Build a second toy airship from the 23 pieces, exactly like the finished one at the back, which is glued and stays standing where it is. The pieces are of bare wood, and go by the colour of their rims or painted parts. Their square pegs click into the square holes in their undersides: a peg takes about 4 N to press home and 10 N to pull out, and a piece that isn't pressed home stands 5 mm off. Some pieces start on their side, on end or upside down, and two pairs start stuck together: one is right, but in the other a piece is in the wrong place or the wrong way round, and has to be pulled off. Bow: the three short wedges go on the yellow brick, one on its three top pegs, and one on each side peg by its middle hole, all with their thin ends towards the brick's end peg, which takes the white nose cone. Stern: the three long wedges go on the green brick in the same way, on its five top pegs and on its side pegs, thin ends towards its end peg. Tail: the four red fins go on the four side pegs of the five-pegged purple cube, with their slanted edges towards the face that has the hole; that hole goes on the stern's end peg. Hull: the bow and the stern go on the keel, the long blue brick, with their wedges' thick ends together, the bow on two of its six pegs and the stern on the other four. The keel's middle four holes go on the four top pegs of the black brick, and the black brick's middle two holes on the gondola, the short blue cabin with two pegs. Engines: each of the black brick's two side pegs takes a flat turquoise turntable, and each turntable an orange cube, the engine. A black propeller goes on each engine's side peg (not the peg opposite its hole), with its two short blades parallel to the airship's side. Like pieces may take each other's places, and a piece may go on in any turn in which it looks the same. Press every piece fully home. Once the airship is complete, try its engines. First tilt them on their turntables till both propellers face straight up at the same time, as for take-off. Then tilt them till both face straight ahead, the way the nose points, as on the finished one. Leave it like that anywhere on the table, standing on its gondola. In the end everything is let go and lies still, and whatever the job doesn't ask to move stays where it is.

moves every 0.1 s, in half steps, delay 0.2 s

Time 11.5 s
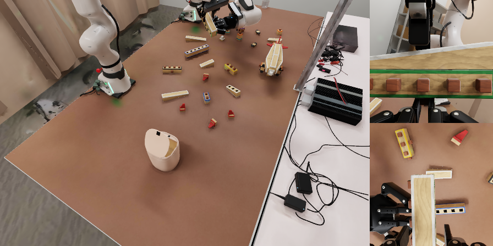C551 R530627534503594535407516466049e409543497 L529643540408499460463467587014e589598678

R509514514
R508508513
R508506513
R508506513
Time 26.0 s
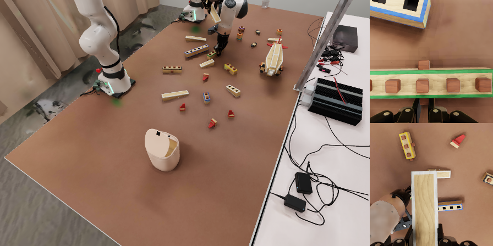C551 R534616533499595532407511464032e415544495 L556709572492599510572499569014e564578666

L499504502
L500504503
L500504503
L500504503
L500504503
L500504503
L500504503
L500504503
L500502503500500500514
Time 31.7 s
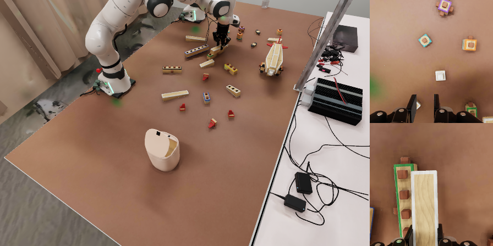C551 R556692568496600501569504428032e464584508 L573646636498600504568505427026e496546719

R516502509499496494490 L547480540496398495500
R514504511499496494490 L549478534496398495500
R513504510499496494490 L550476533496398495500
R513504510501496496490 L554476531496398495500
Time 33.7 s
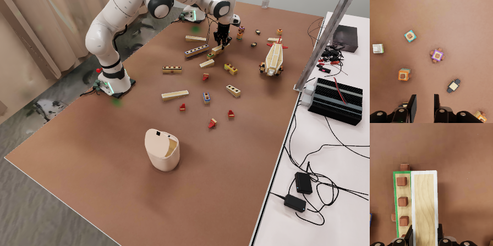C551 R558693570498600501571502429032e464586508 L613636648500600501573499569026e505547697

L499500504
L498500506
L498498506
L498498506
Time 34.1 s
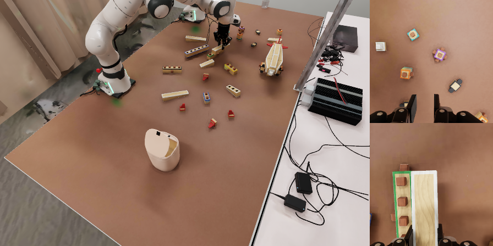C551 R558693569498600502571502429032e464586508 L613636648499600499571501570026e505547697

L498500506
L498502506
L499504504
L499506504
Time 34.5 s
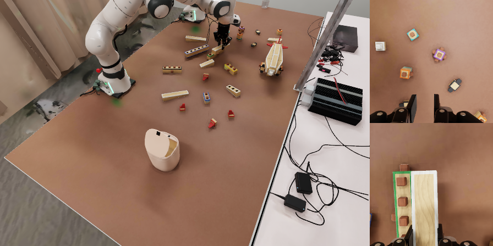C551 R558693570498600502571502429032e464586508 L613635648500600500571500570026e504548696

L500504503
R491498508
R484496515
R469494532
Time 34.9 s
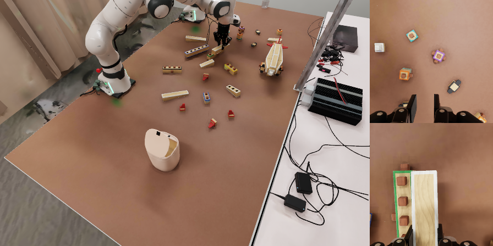C551 R558693570498600502571502429032e464586508 L613636649500600500572500570026e503548696

R458490543
R462498537
R472504527495506496490
R486508512495508496490
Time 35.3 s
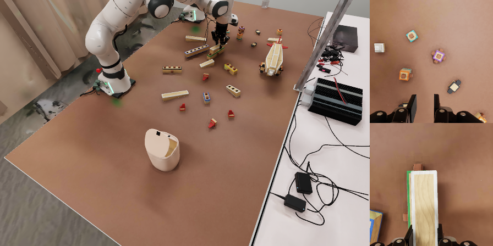C551 R554693574496600503572504431032e464585509 L613636649500600500572500570026e503548696

R495510504496508495490
R502506497496508495490
R505502496496508495490
R505500496496508495490
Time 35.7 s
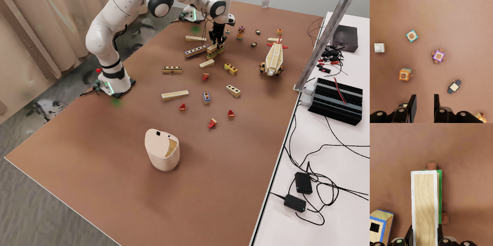C551 R550695577496600502573505432032e463585510 L613636649500600500572500570026e503548696

R507498498496508495490
R507498498496508495490
R507498498496508495490
R504498498498506496490
hold
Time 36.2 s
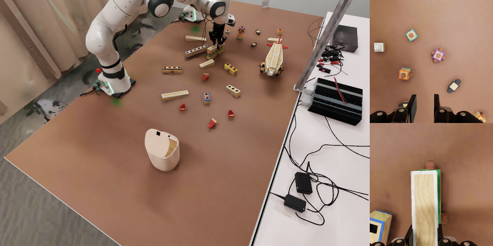C551 R551696577497600502572504430032e463585510 L613636649500600500572500570026e503548696

R498494499
R498494499
R498496499
hold
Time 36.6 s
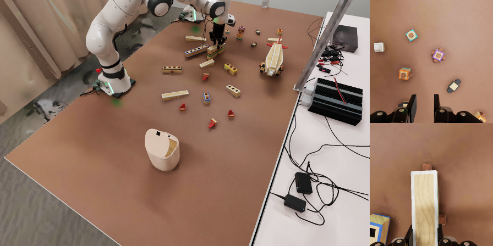C551 R551696577498600501570502429032e463584511 L613636649500600500572500570026e503548696

hold
hold
hold
hold
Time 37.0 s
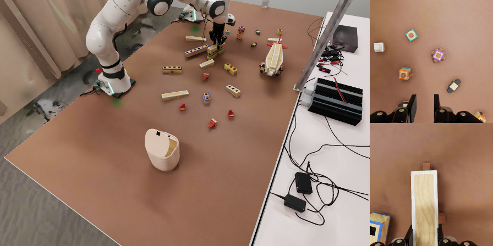C551 R551695576498600501570502429032e463584511 L613636649500600500572500570026e503548696

hold
R500504503
R500506503
R500508503
R500510503
R500510503
R500510503
R500510503
R502510504
R502510504
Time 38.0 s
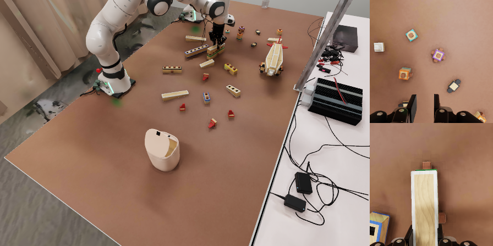C551 R551696576498600501570502429032e463584511 L613636649500600500572500570026e503548696

R503510502
R502510504
R504510505
R504510505
R504510505
R504512505
R504510505
R505508504
R505506504
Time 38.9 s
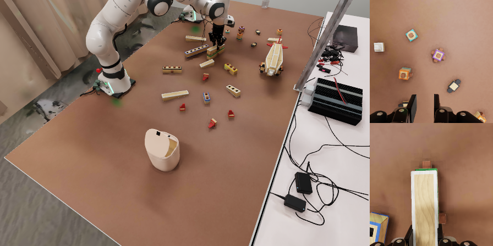C551 R550697576498600501570502429032e463584511 L613636649500600500572500570026e503548696

R505506504
R505508504
R505512504
R505518504
R505518504
R505518504
R505518504
R505518504
R505518504
R505518504
R503518502
R503518502
R503518502
R503518502
R503518502
R503518502
R503518502
R502500501
R500482500
R503472500
R504464501499498502490
R504460501
R503458500
R498464499
R496472499
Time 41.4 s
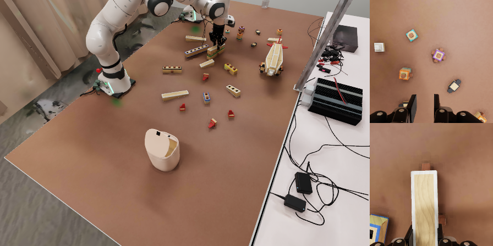C551 R551697577499600501570502429032e463584511 L613636649500600500572500570026e503548696

R494478498
R494482498
R495486496
R497490498
R497488498
R500484497
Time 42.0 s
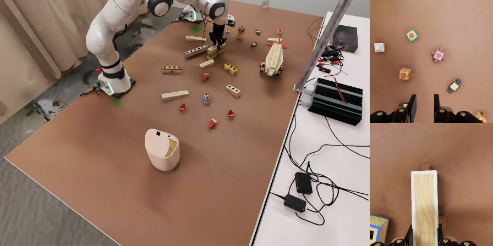C551 R551697577499600501570502429032e463585511 L613636649500600500572500570026e504548696

R501480498
R501478498
R501478498
R501478498
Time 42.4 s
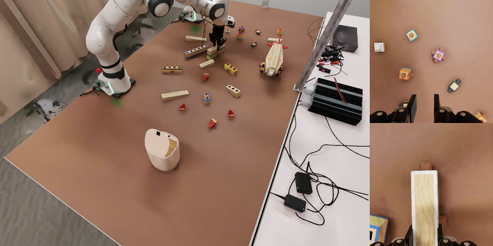C551 R551698577498600501570502429032e463585511 L613636649500600500572500570026e504548696

R501478498
R500480497
R497486498
R494490498
R494494498
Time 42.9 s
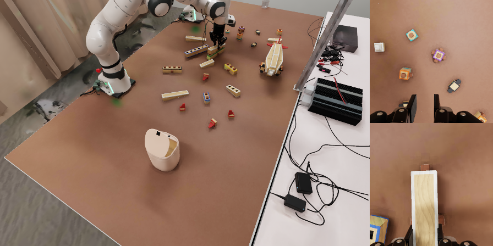C551 R552696577498600501570502429032e463585511 L613636649500600500572500570026e504548696

R494496498
R496498499
R496500499
R496500499
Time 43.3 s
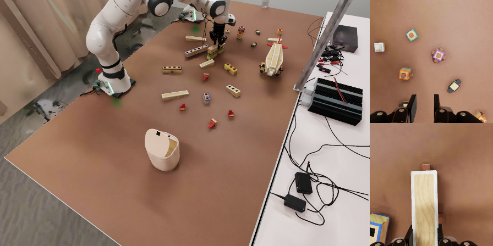C551 R552695577498600500571502430032e463585511 L613636649500600500572500570026e504548696

R496502499
R496502499
R496502499
R496502499
R496500499
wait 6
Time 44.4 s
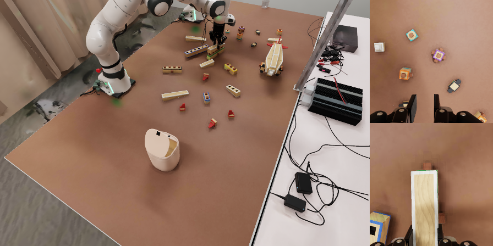C551 R551695577498600500571502430032e463584511 L613636649500600500572500570026e504548696

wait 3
R502504501
R502506501
R502508501
R504508501
R504510501
R504510501
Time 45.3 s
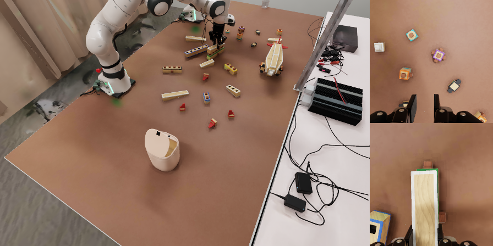C551 R551695576497600500571502430032e463584511 L613636649500600500572500570026e504548696

R506510502
R506510502
R506510502
R506510502
R506510502
R507510500
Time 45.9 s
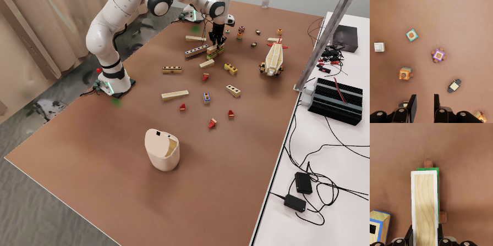C551 R550696576497600501571502430032e463584511 L613636649500600500572500570026e504548696

R507510500
R507510500
R506510502
R506508502
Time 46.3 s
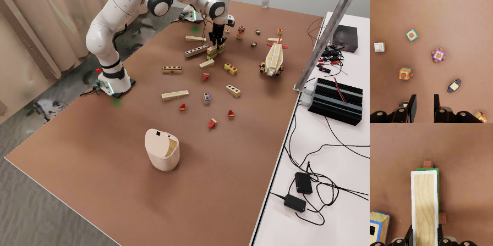C551 R550697576497600501571502430032e463584511 L613636649500600500572500570026e504548696

R506504502
R504504501
R504506501
R504506501
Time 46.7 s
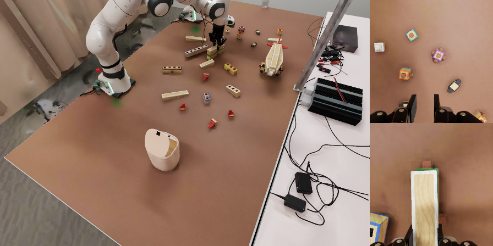C551 R551697576498600501571503430032e463585511 L613636649500600500572500570026e504548696

R504510501
R504516501
R504514501
R504514501
R504514501
R504514501
R504514501
R504514501
R504514501
R503514502
R502514501
R501508498
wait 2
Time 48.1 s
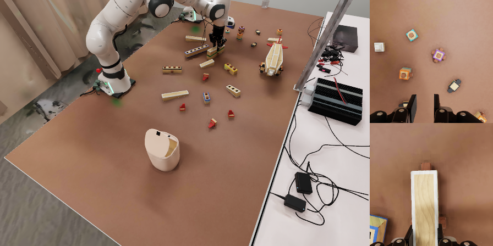C551 R551699577497600501571503429032e464586511 L613636649500600500572500570026e504548696

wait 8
R501512498
R498522499
R497534498499500502490
R492546497
R491556496498500503490
R488566496
R485572494498500506490
R483578492498500506490
R482582494498500506490
R500500500500500500490
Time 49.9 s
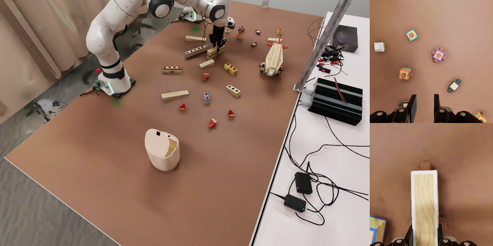C551 R551700577497600501571503429032e464587512 L613636649500600500572500570026e504548696

hold
R503492500
R503492500
R503490500 L488502513500502500524
R504490501 L475504524500504500524
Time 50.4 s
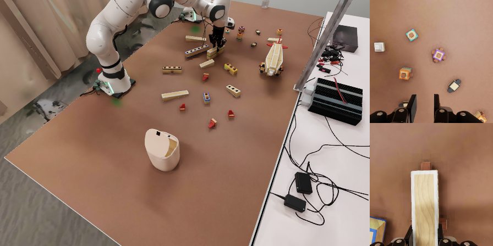C551 R551701577497600501571503429032e464587512 L613636649500600500572500570026e503548696

R504490501500500500514 L444510548502520501522
R504490501500500500512 L415518574503534500509e389538512
R504490501500500500512 L395524586502560497500e364548525
R503490500500500500506 L387526588502576494500
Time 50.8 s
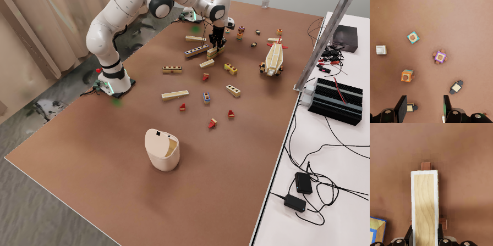C551 R551701577497600501571503429035e464587512 L610636650498600499575502566050e501548698

R502472501 L388526576499588492500
R499456502 L392528564496592492500
R496424499 L398532553495594494500
R490396497 L404536545495596496500
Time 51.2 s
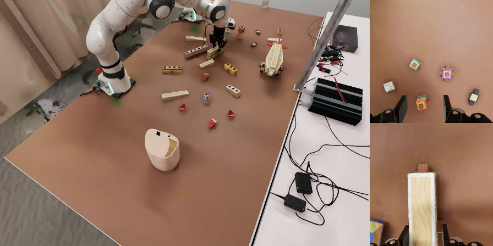C551 R552701577497600501571503429044e464588512 L597640660498600502595501533050e488551705

R475362474 L409540534495596496500
R459340452 L414544528495596496500
R437340418 L421548518496598495500
R414352388 L428552513495598494500
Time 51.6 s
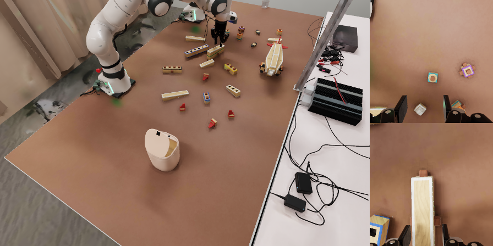C551 R554689577499600501571502429044e462583511 L583645665498600501599503483050e478556716

R403378380 L438554503496598492500
R399402384 L444556498495598494500
R408430409 L452558487495598494500
R419452434 L458560479495598494500
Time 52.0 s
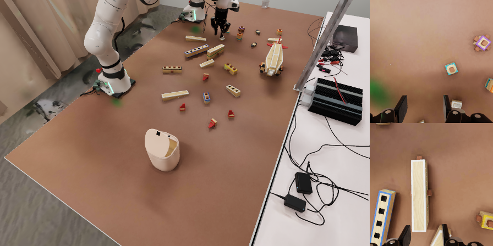C551 R551667565499600503571503430044e453569504 L571652664498600501578503437050e474558728

R445484454498496503505 L466564469495598496500
R469506462498494503505 L471570458496598499500
R494526458500474503500 L478574449499598502500
R516536452502456501500 L486578442500598503500e596436455
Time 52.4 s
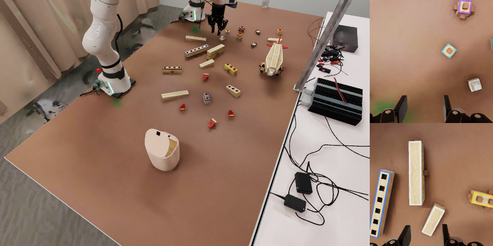C551 R545660556499600501572502430047e445560500 L564660660501600500537500407050e478557736

R538542443501436498500 L494578435502598504500e612434431
R557546440500422497500 L499578432503598502500
R568546443501414496500 L508576419503598502500
R574546448501410496500 L513574410503600502500
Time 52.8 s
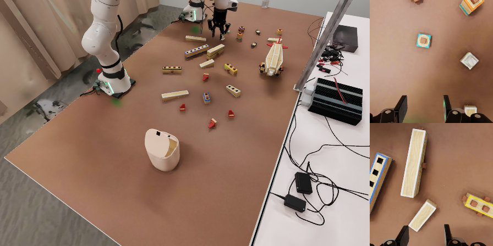C551 R548664549497600501587503450049e447562497 L562670652502600499488499401050e491550732

R573546452502408497500 L526584389502590504500
R571546456502406497500 L536594372501582506500
R566548462502406497500 L534590391501554506500
R561552466502406497500 L530582413500532510500
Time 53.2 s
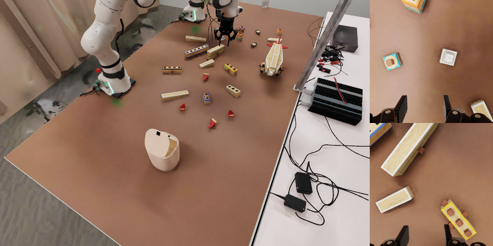C551 R558672540499600500600501496049e455569494 L565680639504600500443502418050e510543718

R548564476502422497500 L520564447498516509500
R536576485502436497500 L513544472499506504500
R522570494502462497500 L508524486
R512558501502480497500 L506512495
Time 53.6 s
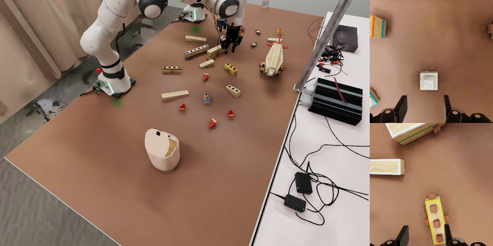C551 R567681533499600499591501541049e461578491 L568693628499600500429500430050e533544703

R506534505502490497500 L510504497
R503516502501494496500 L511502498
L510500500
R502492501 L510500500
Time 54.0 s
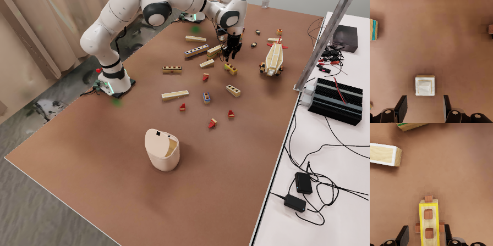C551 R569692533499600500586500551049e465584489 L568696626499600501429500430050e539545700

R500490500 L510498500
R500490500 L510498500
R498490499 L510498500
R498490499 L509498502
R497490500 L506500502
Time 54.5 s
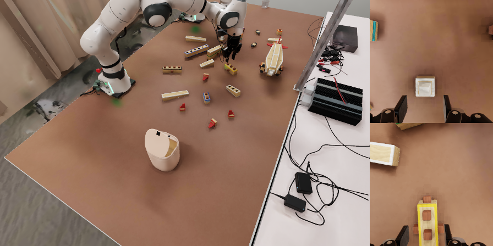C551 R569693533500600500585500552049e465585489 L568696626499600501428500430050e539545700

R496492499
R494494498
R492498497 L496500499
R491500496
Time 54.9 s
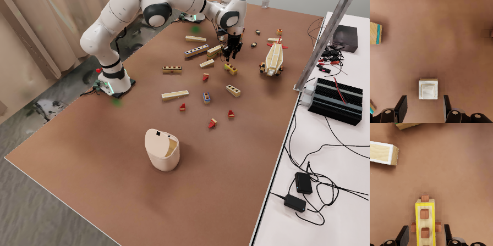C551 R570692534501600500585499553049e465585489 L569696626500600500429500430050e539545701

R491500498
R493500500
R494498498
R497496498
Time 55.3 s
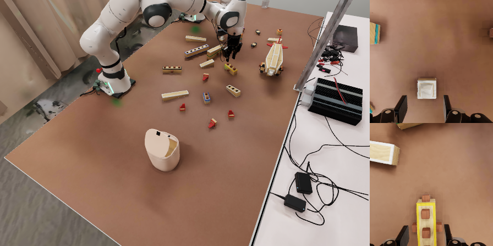C551 R569692533501600501585499553049e465584488 L569696626500600500428500430050e539545701

R498496496
hold
hold
hold
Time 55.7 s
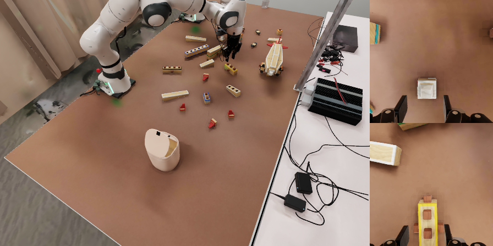C551 R569692533501600500585499553049e465584488 L569696626500600500428500430050e539545701

Le497500500
L500502503e496500499
L499502504e492500497
L498504503e489500494
L494502501e485500494
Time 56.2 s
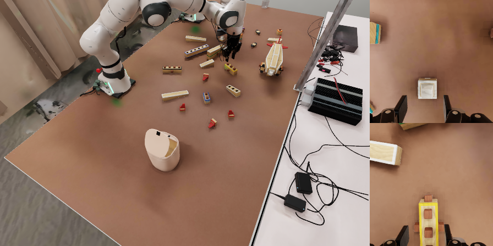C551 R569692533501600500585499553049e464583488 L569696626500600500429500430050e539545700

L494500498e482498494
L491496496e481498496
L492494494e480498497
L490492493e483498500
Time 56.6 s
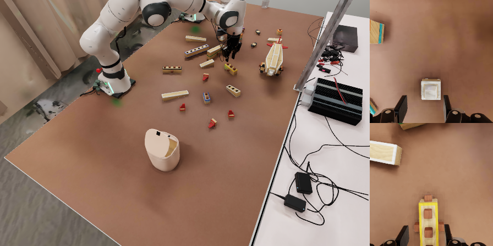C551 R569692533501600500585499553049e464583488 L570697627501600501429502430050e538545699

L495490494e485496504
L496490495e488496506
L498490496
L498490496
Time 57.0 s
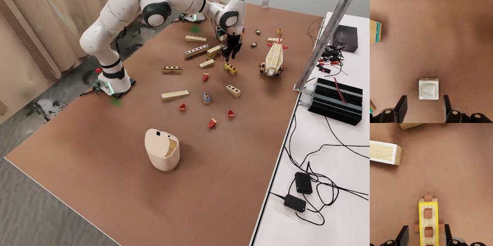C551 R569692533501600500585499553049e464584488 L569697627501600501429502430050e537545698

L500490497
L500490497
L500490497
L500490497
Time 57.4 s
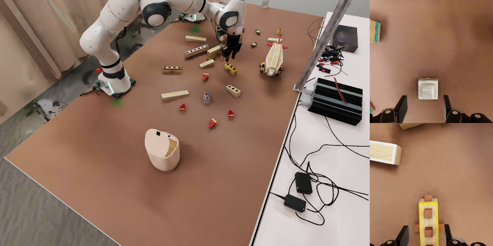C551 R569692533501600500585499553049e464584488 L569697627500600501429501430050e536545698

L498492499
L499496502
L499500504
L498502506
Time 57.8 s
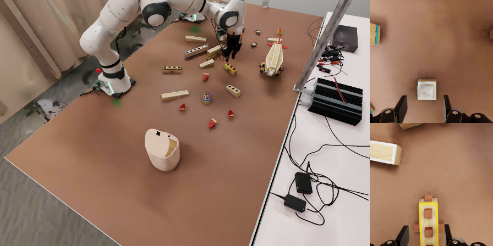C551 R569692533501600500585499553049e464584488 L569696626501600499428500430050e536545699

L498502506
L499502504
L498500503
hold
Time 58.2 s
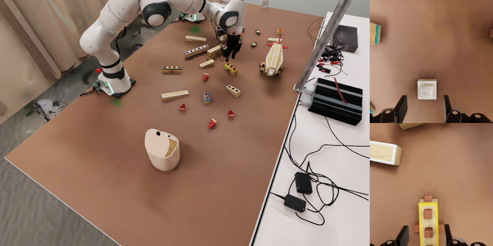C551 R569692533501600500585499553049e464584488 L569696626500600500428500430050e536545699

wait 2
L500510500
L500518500500498500500
L500528500
L500538500
L501554498
L502566497
